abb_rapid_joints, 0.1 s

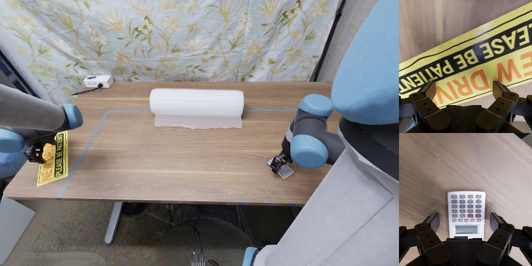R joints -203 -78 133 -145 -90 124, 432 -291 21, 0 0 -100, -54 84 0, 75. L joints -157 -58 106 -144 -80 110, 495 649 12, 2 20 -98, -100 -4 -3, 85. Camera 44 6 627, 67 2 -74, 2 -100 -2
T_ROB_R: MoveAbsJ [-203.4,-77.7,133.2,-145.4,-90.0,123.6], vmax, fine, tool0;
T_ROB_R: g_MoveTo 74.8;
T_ROB_L: MoveAbsJ [-157.4,-57.7,106.0,-143.8,-79.7,110.4], vmax, fine, tool0;
T_ROB_L: g_MoveTo 84.8;

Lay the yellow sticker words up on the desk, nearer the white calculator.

T_ROB_R: MoveAbsJ [-203.3,-76.8,133.4,-146.4,-90.0,123.6], vmax, fine, tool0;
T_ROB_R: g_MoveTo 74.9;
T_ROB_L: MoveAbsJ [-157.3,-56.6,106.1,-144.6,-79.8,110.3], vmax, fine, tool0;
T_ROB_L: g_MoveTo 84.9;
